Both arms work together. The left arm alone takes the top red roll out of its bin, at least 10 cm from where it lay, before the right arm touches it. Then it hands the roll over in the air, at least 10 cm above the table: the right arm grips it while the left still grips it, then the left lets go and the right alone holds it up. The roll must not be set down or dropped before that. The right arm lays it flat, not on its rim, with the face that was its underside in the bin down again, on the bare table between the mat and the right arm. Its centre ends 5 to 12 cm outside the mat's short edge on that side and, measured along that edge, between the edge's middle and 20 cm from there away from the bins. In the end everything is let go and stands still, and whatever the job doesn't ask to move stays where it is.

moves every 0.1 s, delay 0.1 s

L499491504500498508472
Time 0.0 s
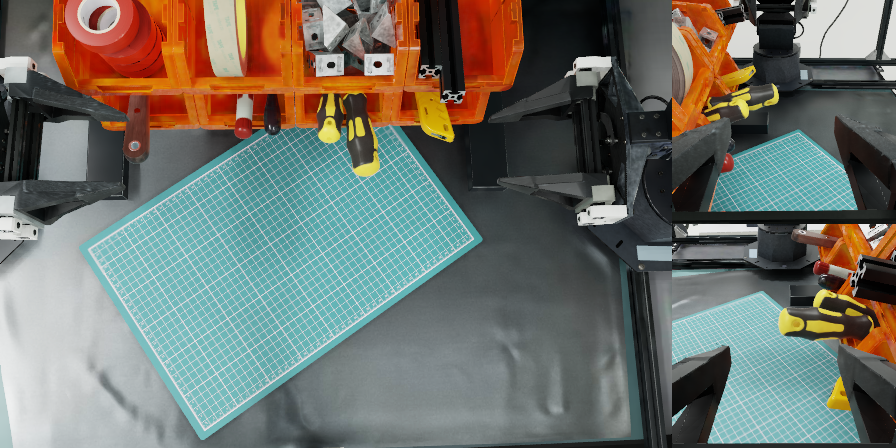C580 R543636294401516499499501600056 L457629290600502500500497400057

L497482508500497516472
L495473514500494519483
L492470519501492519500
L490473523501491520500
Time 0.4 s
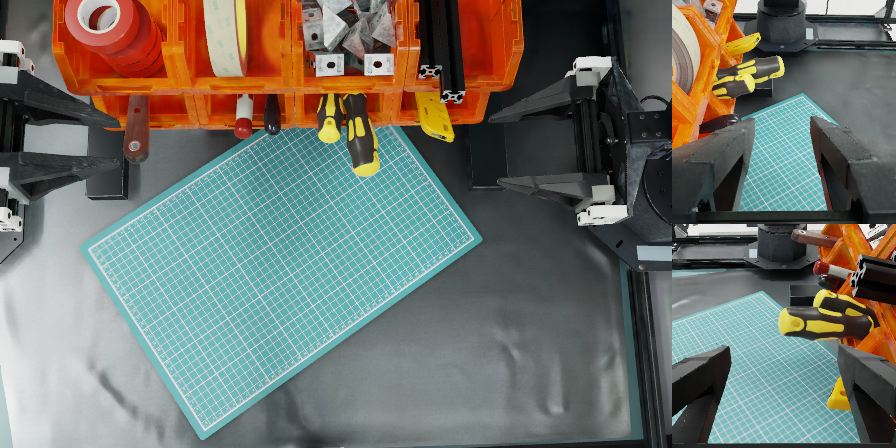C580 R543636294401516499499501600056 L456626292597522503504497400029

L489475524500491520500
L489480526499490520500
L489482525498489519500
L493487517499493512500
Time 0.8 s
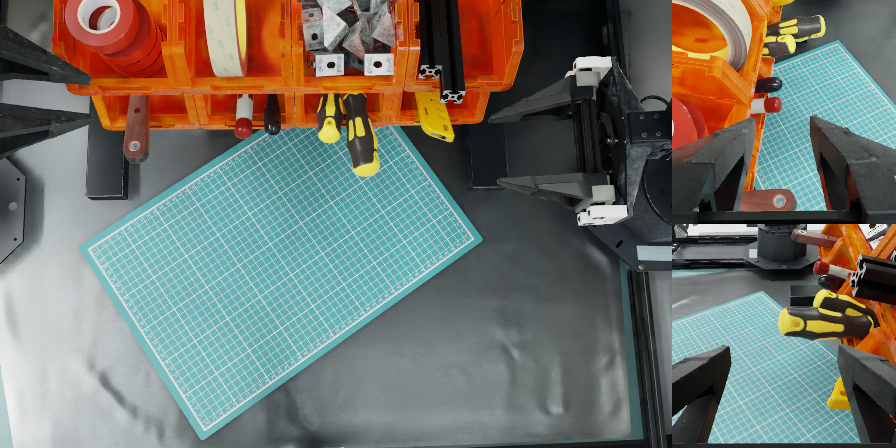C580 R543636294401516499499501600056 L452620300588546512514499401029

L494489516498493510500
L494490518498493510500
L494490518498493510500
L496492513499495507500
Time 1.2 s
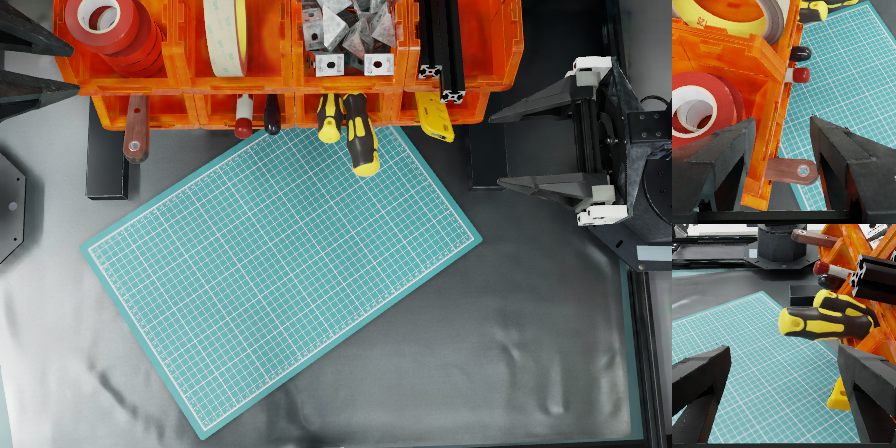C580 R543636294401516499499501600056 L449618305578560517522499403029

L498493510499496505500
L499494510499496505500
L498495511499496505500
L498495512499495505500
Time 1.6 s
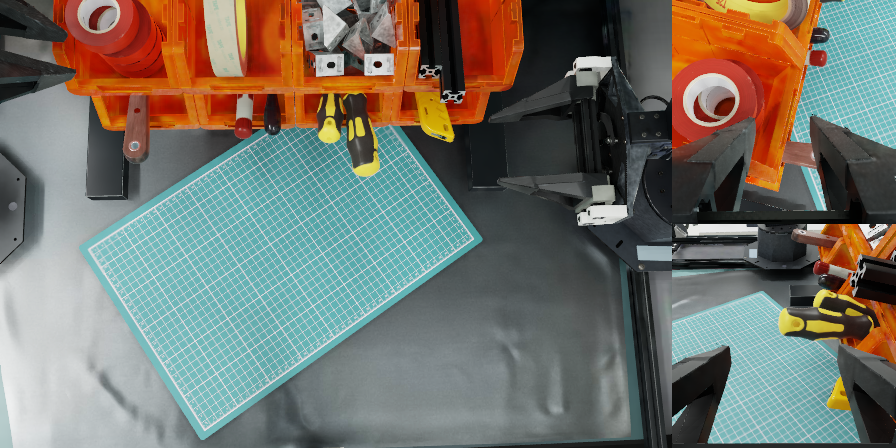C580 R543636294401516499499501600056 L448618308572567519526499404029

L498495511499496505500
L499496511499496505500
L499494508500497502500
L500493505
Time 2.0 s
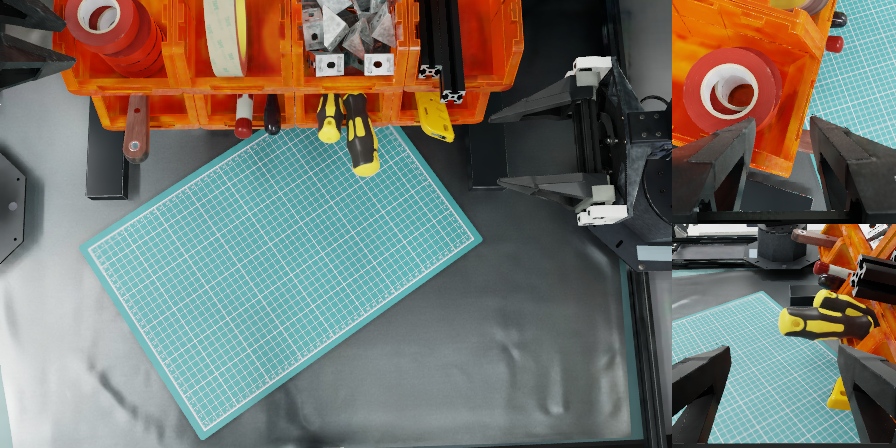C580 R543636294401516499499501600056 L448619311566573520530499405029

L500492504
L500492504
L500493503
L500492503
L500493503
L500493503
L500493503
L500494503
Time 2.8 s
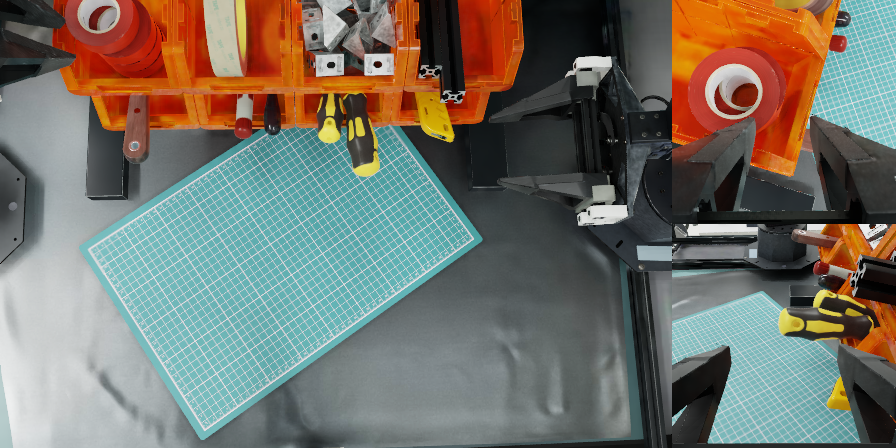C580 R543636294401516499499501600056 L448619311565573521531499405029

L500496502
L500498501
L500498501
L500498501
L500498501
L500498501
L500498501
L500498501
L500498501
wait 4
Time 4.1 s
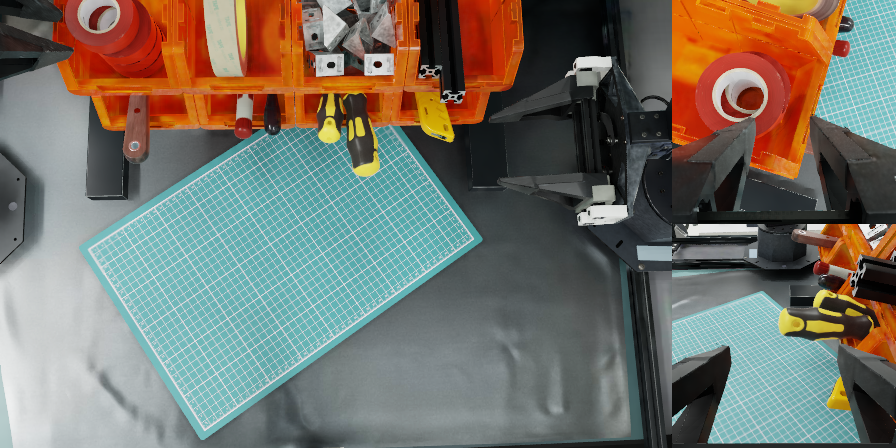C580 R543636294401516499499501600056 L448618312566572522532500405029

L505505504500499500500
L510510508500498500500
L513518511
L513524511500497501500
L512527508
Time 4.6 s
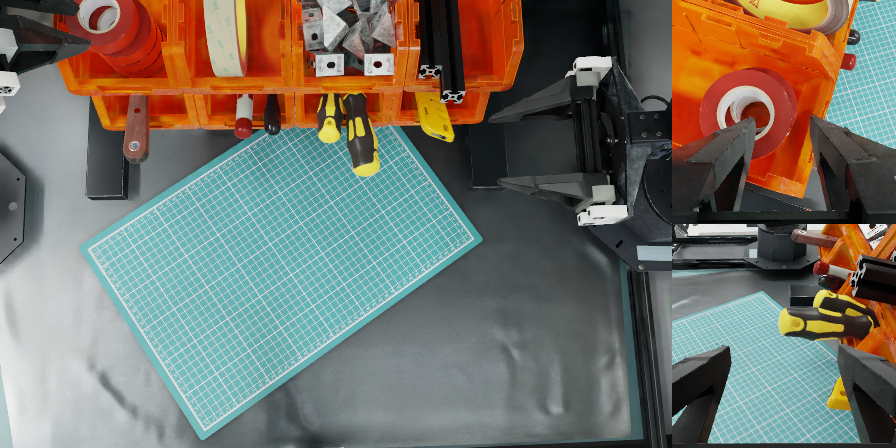C580 R543636294401516499499501600056 L451620315566571523533500406029

L510526505
L508522502
L505518501
L502513500
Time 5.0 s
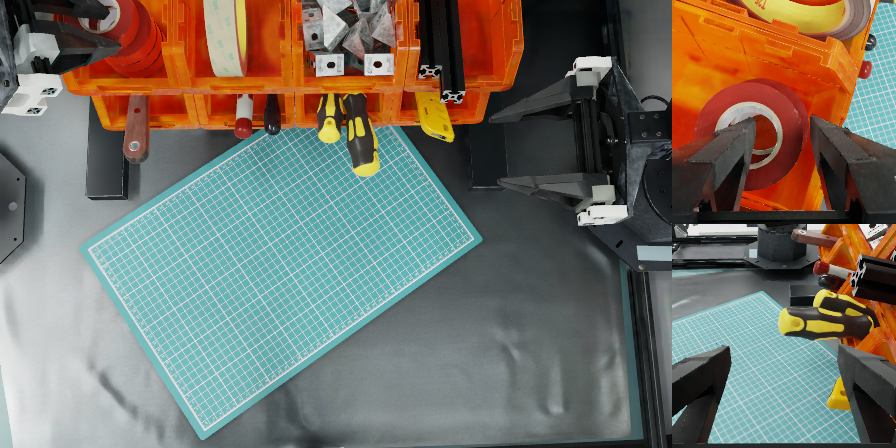C580 R543636294401516499499501600056 L455626317566571525535500406029

L500509499
L499507499499500501479
L499506499499500501479
L499507498499500502490
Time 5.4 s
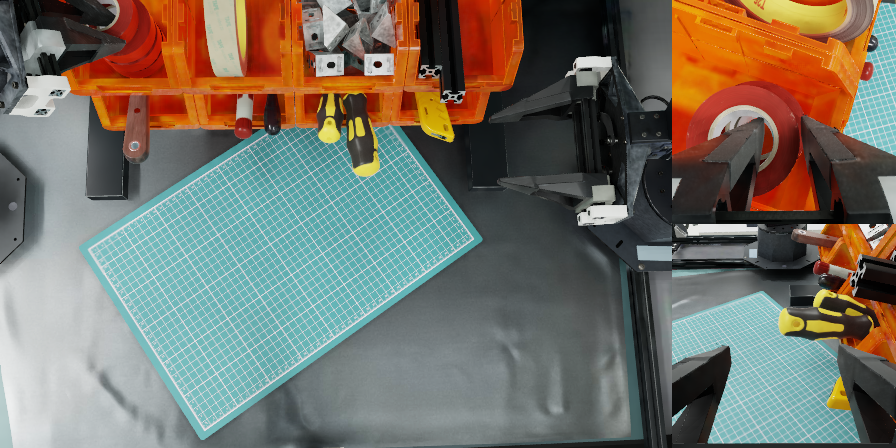C580 R543636294401516499499501600056 L455627317566571524535500406018

L499507499499500502492
L499506498499500501492
L499506498499500501492
L499495495499501502490
L499483491499503502490
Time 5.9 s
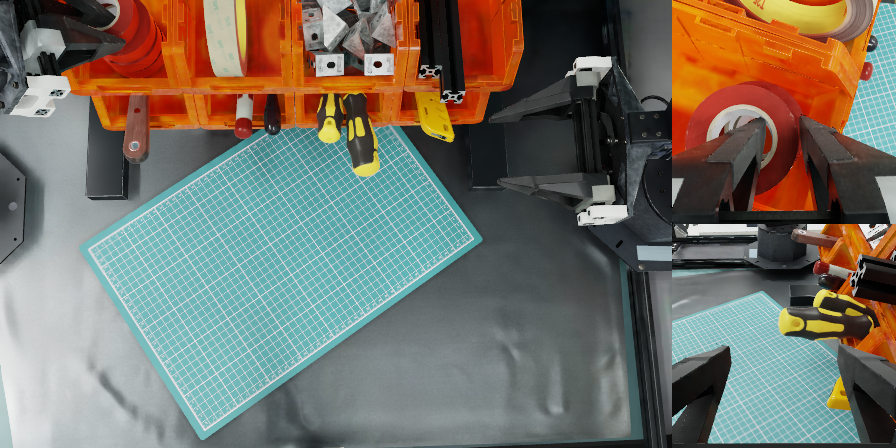C580 R543636294401516499499501600056 L455627317566572524535500406017

R500500495500498498490 L501478479499507501490
R500499489500496496490 L504476468500511500490
R500497487500495496494 L504481464500513499490
R498493486500495497500 L506489462500514499490
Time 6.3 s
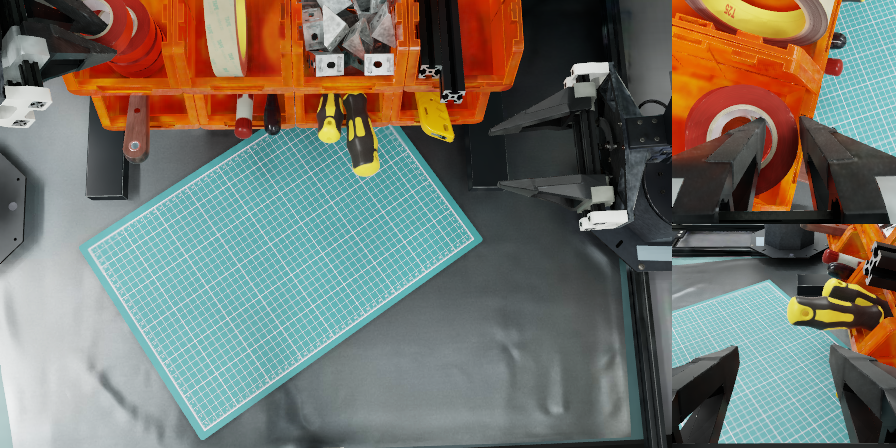C580 R544638292402520496496501600047 L456620310566573518527500404017

R497492486500495497500 L508496461500514500490
R496493486501495497500 L509498460500515500490
R495495485501495496507 L511504461500514500490
R494495485500495496507 L513508462500513499490
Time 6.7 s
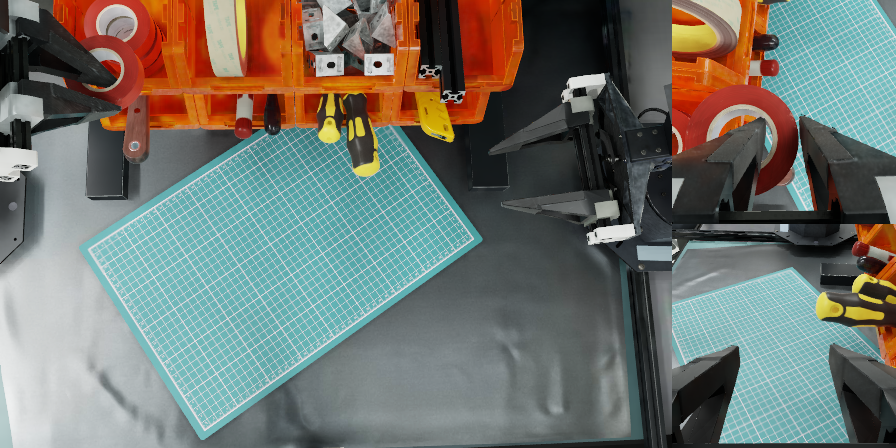C580 R543638287404525489489500599048 L459619297568573507510500400017

R494495485500495496500 L515510462500513499490
R493495485501495496500 L517516463500512500490
R492496486501495496500 L518521465500511501490
R491497485501495496500 L518524466500511501490
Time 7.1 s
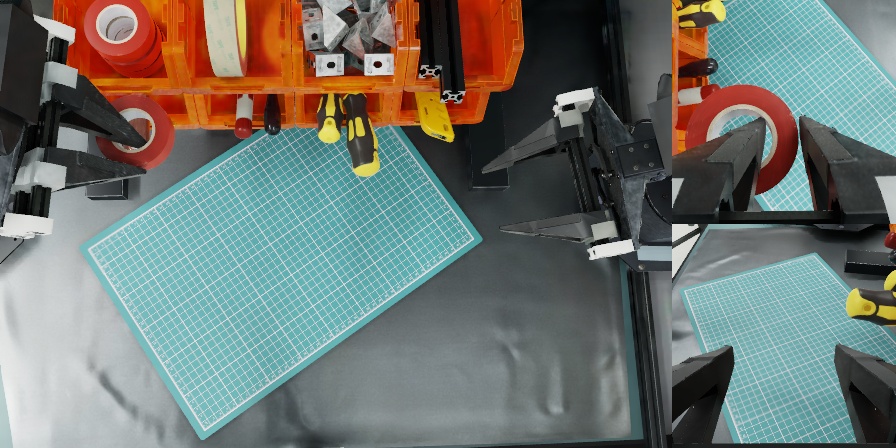C580 R542638282406531483483500598053 L465622285569572496494501400017

R490497486501496496500 L519524468500509501490
R489498485501496495500 L520525470500508501490
R488498486501496495500 L520525471500508501490
R487499486501496495500 L521525473500506500490
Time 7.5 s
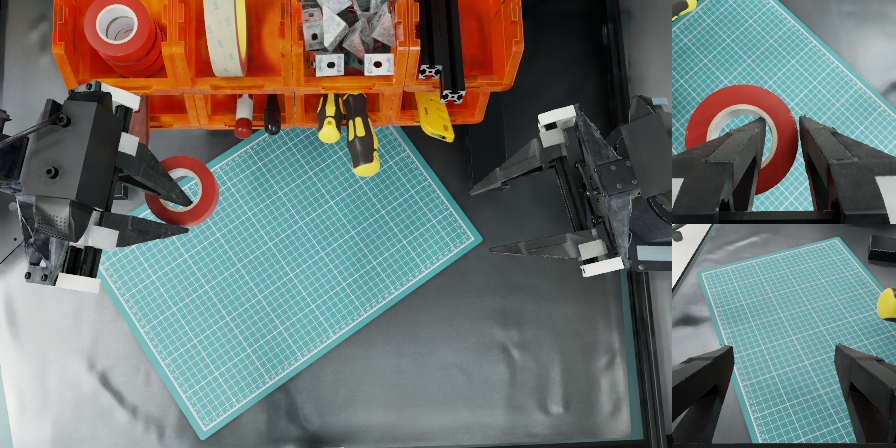C580 R539640277410538479477500597053 L473629274568572489484501401017

R485499487501497496500 L523525474500506500490
R485500487501497496500 L523525475500505500490
R484500487502497495500 L524523477499504500490
R483500488502498495500 L526521478499504500490
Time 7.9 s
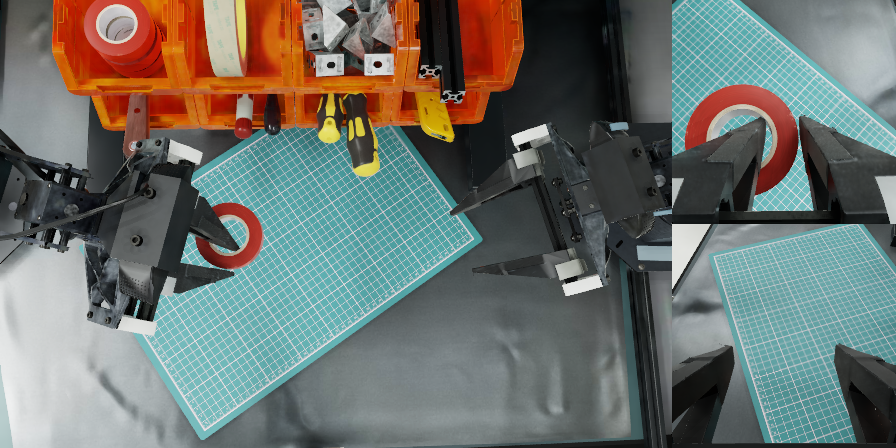C580 R535642272414545476473500596053 L481639266566574485477501403017

R482500488502498495500 L528516479499503499490
R482500489501498495500 L529515481499502498490
R481500490501499495500 L531514482500502498490
R482500491501499496500 L529512483499502498490
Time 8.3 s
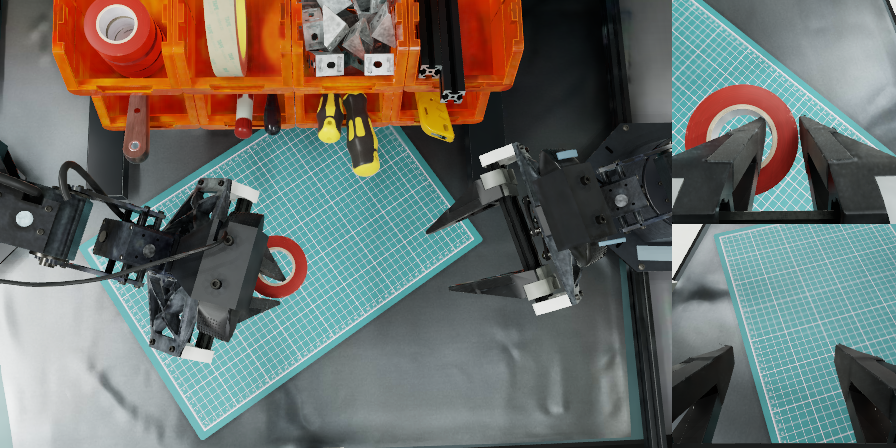C580 R530645268419554475471500596053 L492648260565574483474501403017

R486497493 L519504488
R488496495501500499500 L516500490
R489495495501500498500 L516498491
R490496495 L516498491
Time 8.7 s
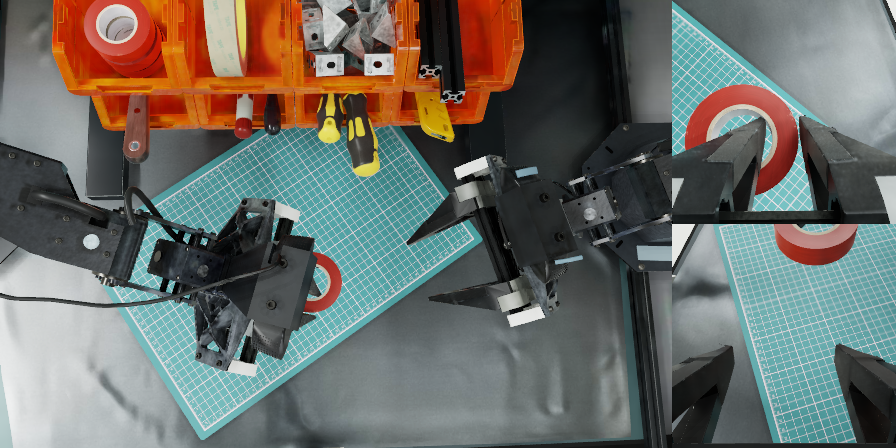C580 R526648266423559476470500595053 L500653257564574483474500403017

R490494497500500499500 L513496492
R492494497 L510494493
R492493498 L508494494
R493493498500499501500 L507493494
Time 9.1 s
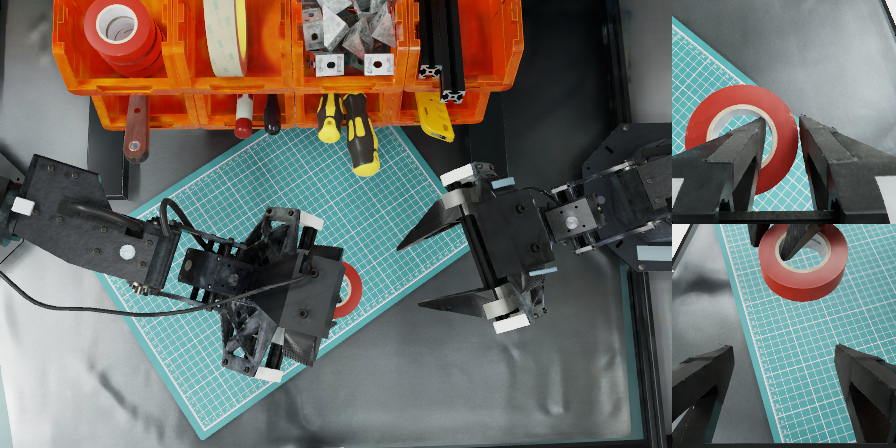C580 R523649265425561476470500595053 L504656256564575483474500403017

R493492498500500501500 L506492494
R493492499500500500500 L506492494
R494492499 L506492494
R495492499 L503491495
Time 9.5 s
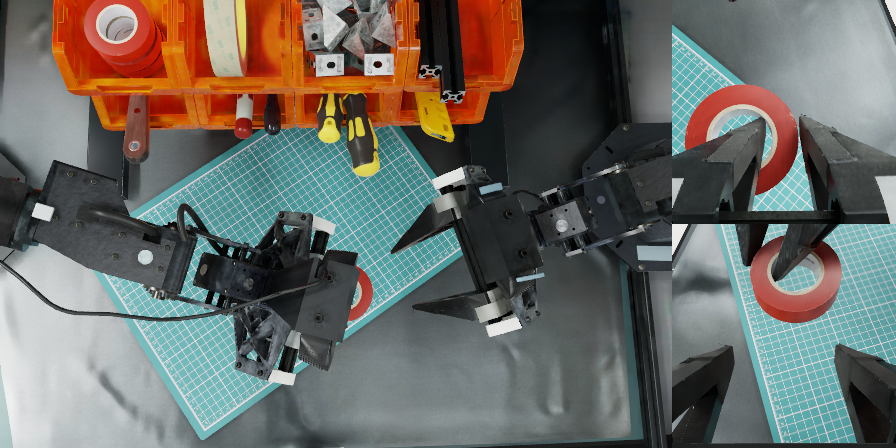C580 R522649264426563476469500595053 L507657255564575483474500403017

R496491500 L500490496
R497491500 L499489496
R497490500 L499489496
R497490500 L499489496
R497490500 L498489496
R497491500 L498489496
R497490500 L498488496
R497490500 L498489496
R497490500 L498489496
R497490500 L499489497
